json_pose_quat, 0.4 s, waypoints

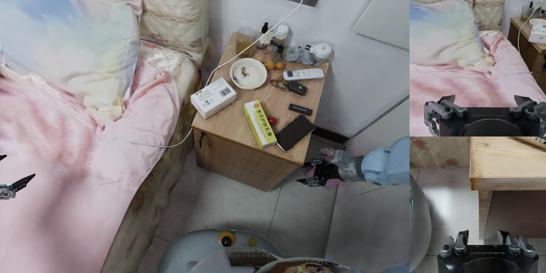R 366 -259 -128, 14 43 -89, 94 -33 -1, 52. L 299 572 138, 70 -40 -59, -48 -88 2, 104. Camera 122 79 807, 38 1 -93, 3 -100 0
{"right": {"position": [0.366, -0.259, -0.128], "rotation": [0.137, -0.794, -0.562, -0.188], "gripper": 0.052}, "left": {"position": [0.299, 0.572, 0.138], "rotation": [0.120, 0.866, -0.214, 0.435], "gripper": 0.104}}

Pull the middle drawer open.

{"right": {"position": [0.370, -0.255, -0.162], "rotation": [0.136, -0.794, -0.561, -0.190], "gripper": 0.045}}
